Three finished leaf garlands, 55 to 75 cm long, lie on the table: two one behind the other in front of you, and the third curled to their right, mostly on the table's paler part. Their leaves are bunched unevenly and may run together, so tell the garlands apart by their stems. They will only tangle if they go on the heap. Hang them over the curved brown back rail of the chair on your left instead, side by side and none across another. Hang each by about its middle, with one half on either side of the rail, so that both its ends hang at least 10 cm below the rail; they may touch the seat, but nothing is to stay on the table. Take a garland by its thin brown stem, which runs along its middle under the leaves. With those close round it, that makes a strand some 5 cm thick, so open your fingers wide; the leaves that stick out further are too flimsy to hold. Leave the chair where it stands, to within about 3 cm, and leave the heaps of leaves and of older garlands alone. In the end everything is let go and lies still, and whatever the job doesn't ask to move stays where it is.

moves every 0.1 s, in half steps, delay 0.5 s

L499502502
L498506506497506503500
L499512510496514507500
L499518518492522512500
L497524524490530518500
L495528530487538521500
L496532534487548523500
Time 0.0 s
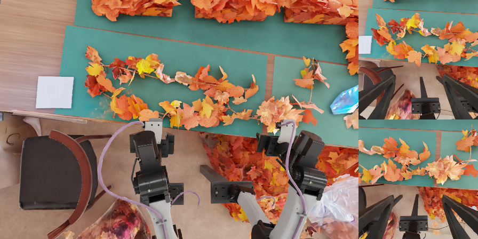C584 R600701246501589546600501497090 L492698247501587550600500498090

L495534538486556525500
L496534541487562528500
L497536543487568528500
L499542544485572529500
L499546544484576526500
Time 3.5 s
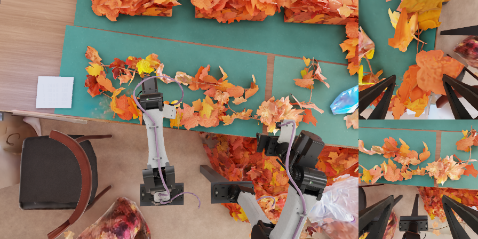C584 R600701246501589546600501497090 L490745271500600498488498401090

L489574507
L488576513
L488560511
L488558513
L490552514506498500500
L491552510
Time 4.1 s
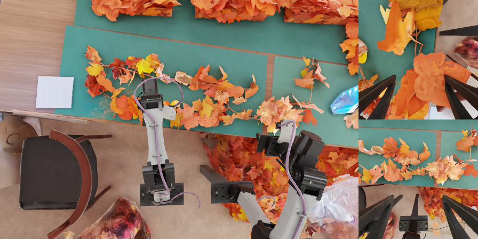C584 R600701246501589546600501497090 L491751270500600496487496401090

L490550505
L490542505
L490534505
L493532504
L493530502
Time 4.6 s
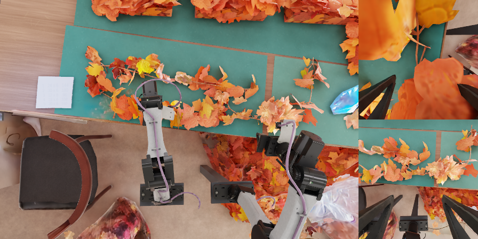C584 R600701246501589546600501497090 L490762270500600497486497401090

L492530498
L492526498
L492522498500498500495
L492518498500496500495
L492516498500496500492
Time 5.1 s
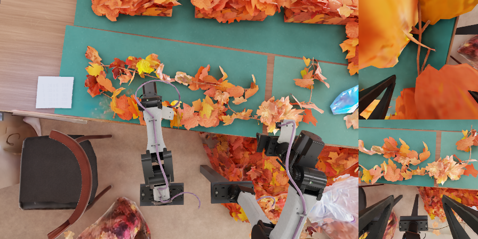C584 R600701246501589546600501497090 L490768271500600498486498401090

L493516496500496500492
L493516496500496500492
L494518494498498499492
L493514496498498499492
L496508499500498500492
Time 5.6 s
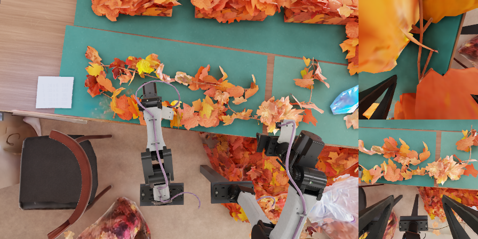C584 R600701246501589546600501497090 L490770271500600498486498401084

L498502499502498501492
L498502499502498501492
L498500499500500500492
L499496504502500501492
L499496504502500501492
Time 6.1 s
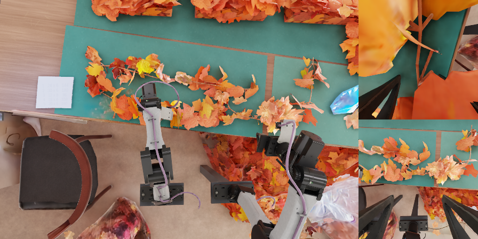C584 R600701246501589546600501497090 L489772271500600498487498401069

L499496502502500501492
L499496502500500500492
L500496500500500500492
L500496500500500500492
L500496500500500500492
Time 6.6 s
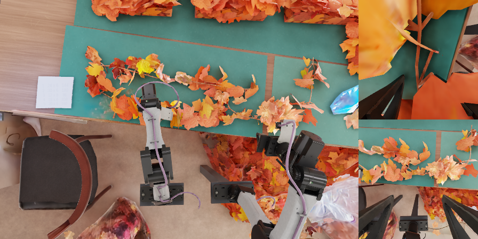C584 R600701246501589546600501497090 L489773270500600498487498401054

L500496500500500500492
L500496500500500500492
L500496500500500500492
L500496500500500500495
L495452494508496500506
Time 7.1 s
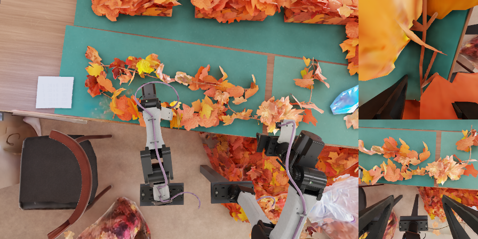C584 R600701246501589546600501497090 L489773271500600498487498401043

L491410489516494503500
L486370483524492503500
L485352481526492504500
L486360477524492503500
L490374472520492502500
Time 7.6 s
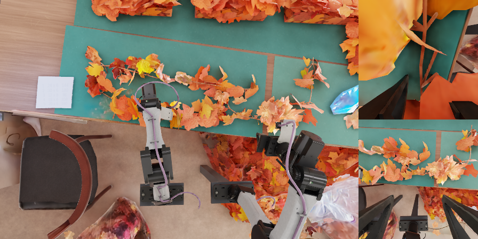C584 R600701246501589546600501497090 L489773270500600498487498401040

L488372478520490502500
L489364482524490503500
L486358483526490504500
L487358479526490504500
L483362474526486504500
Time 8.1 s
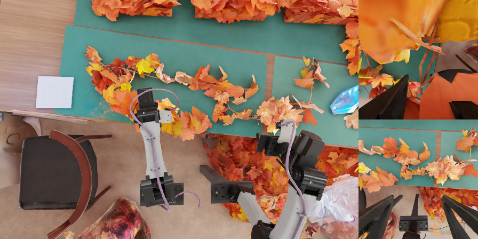C584 R600701246501589546600501497090 L486748268498599513491513401040

L478364470526484504500
L471370460524480503500
L466372454526476504500
L459382441527470502500
L455388434527466502500
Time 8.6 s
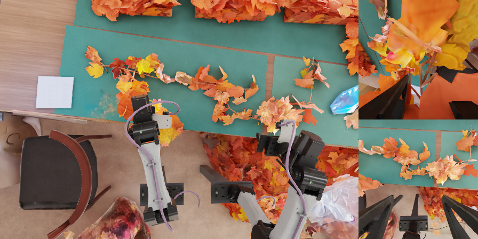C584 R600701246501589546600501497090 L483722264494596528496528404040

L450400426529460502500
L448410425529456502500
L449432428527456502500
L449442436525456501500
L460458459520466502500
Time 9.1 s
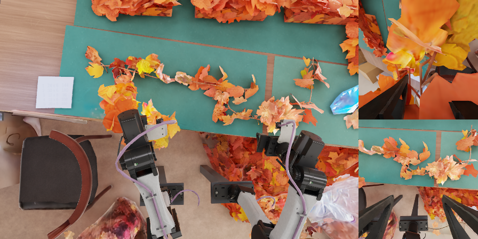C584 R600701246501589546600501497090 L476697255487590541509542410040

L460464460520464502500
L455466457520460502500
L460470467520468504500
L459474462518466501500
L455478457518460501500
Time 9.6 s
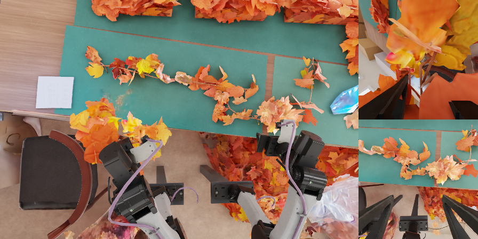C584 R600701246501589546600501497090 L465684239474584546533553422040

L445484448517452499500
L446488444517450499500
L444490443517450499500
L444494445517448499500
L443494447515448498500
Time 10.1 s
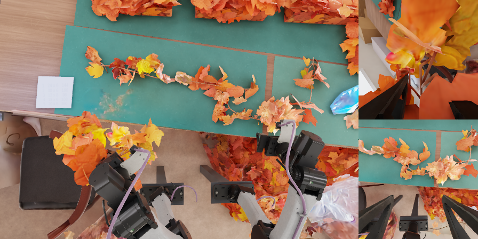C584 R600701246501589546600501497090 L458680228464581545550558436040

L443494447516450501500
L440492444515448500500
L439494441515448500500
L436492443514448502500
L433492440514448502500
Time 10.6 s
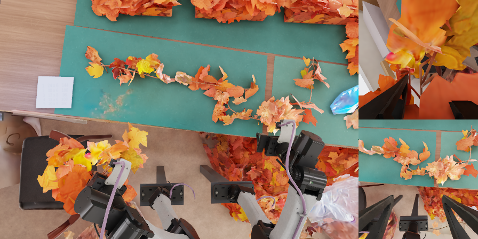C584 R600701246501589546600501497090 L449679214453581535571558460040

L429490438514448502500
L426486435513448504500
L444484458512464508500
L445486456510466509500
L441484448510464509500
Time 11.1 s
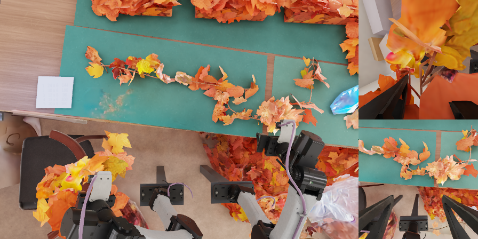C584 R600701246501589546600501497090 L440681200447582522583556490040

L441484455510468509500
L436486451510466509500
L435486446510466509500
L435482446509466511500
L432486443507468511500
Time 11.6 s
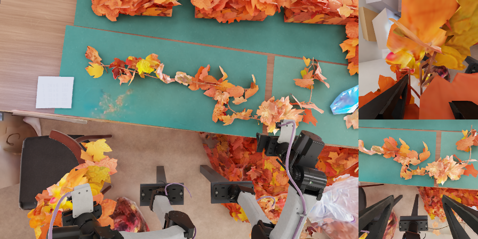C584 R600701246501589546600501497090 L431682187446584510584552517040

L430490441507468511500
L428492434507466511500
L427500432506468508500
L426504433506470506500
L430506437506472508500
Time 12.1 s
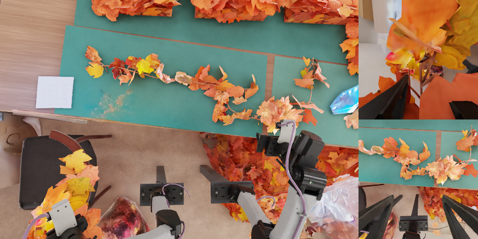C584 R600701246501589546600501497090 L423683175447585501579548538040

L445502454504478507500
L452506464502484507500
L455504469501486509500
L457508468502488507500
L457508470500488506500
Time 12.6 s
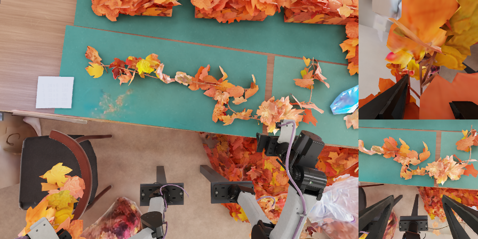C584 R600701246501589546600501497090 L413686162451587493571544555040

L457504476500490508500
L460500479499492510500
L465496479499492510500
L463496478499492510500
L462498480499494510500
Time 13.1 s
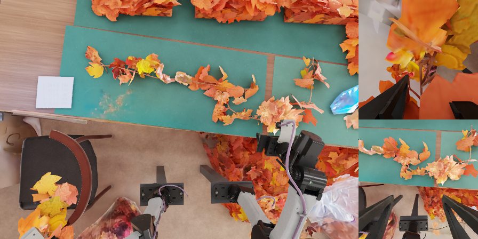C584 R600701246501589546600501497090 L409690155455589491566540563040

L464500481497494510500
L467496486497496510500
L468494488496496511500
L470492489496496511500
L472490489496496511500
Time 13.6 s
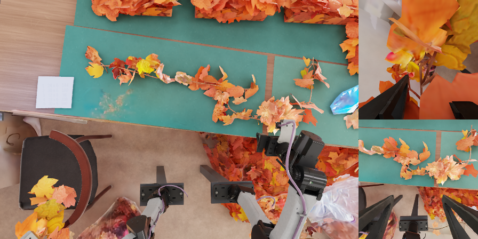C584 R600701246501589546600501497090 L407692153457590491565538566040

L472492489496498511500
L472490489496498511500
L474492490497498510500
L481496494498498508500
L489496496
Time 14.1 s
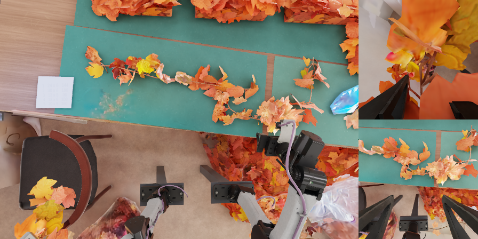C584 R600701246501589546600501497090 L406693152458590491564537567040

L497496497
hold
L504500501
L506502502
L506502502
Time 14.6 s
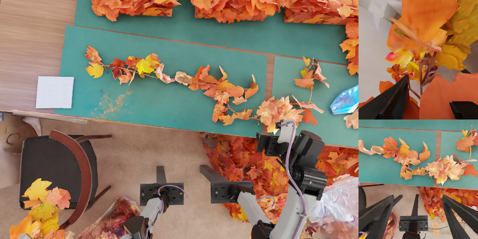C584 R600701246501589546600501497090 L403693151454588489562540567040

L506502502
L506498502
L504496501
L504496501
L504496501
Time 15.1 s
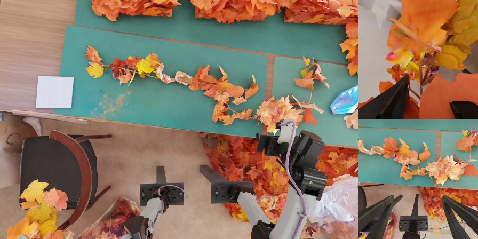C584 R600701246501589546600501497090 L402692150453588489561541567040

L501506496507486498500
L497518491515472498500
L492528485520460496500
L489538480525454495500
L486548479526450491500
L482556478526450489500
L482570482526454485500
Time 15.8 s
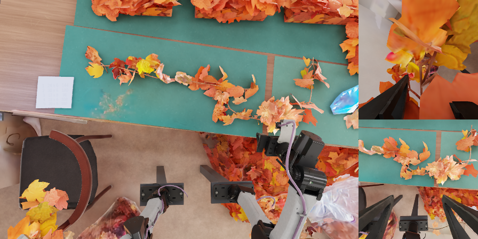C584 R600701246501589546600501497090 L402693150454588489560540570040

L486578485524460482500
L491590489520470475500
L494604494516480469500
L495604496514488469500
L500606500512494468500
